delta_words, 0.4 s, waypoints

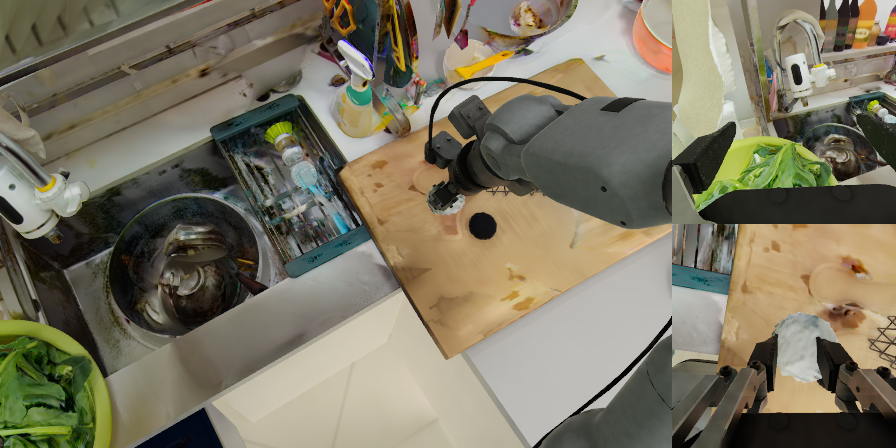R 174 838 432, -12 97 22, 78 -5 63, 34. L -427 652 64, -23 29 93, 97 -2 25, 100. Camera 971, 0 91 42, 100 0 0

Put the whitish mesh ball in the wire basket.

R right 134 up 18 away 86 tipaway 2 cw 23 tipleft 3 close 34
